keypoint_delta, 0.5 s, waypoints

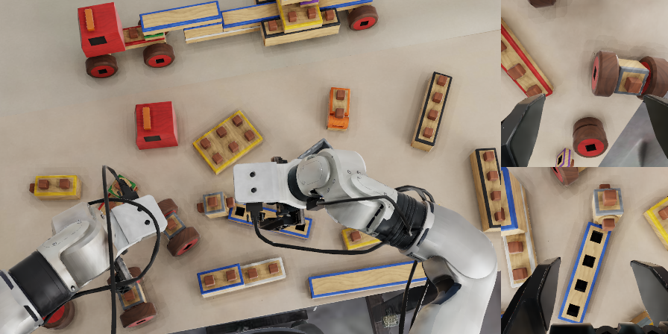R 16 841 224, -47 88 -1, -9 -3 100, 56. L -188 837 142, 3 100 -1, 49 -2 -87, 75. Camera 929, 0 95 32, 100 0 0

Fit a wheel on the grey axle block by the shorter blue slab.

R397503514586524505584528496 L414515445513502509474499493
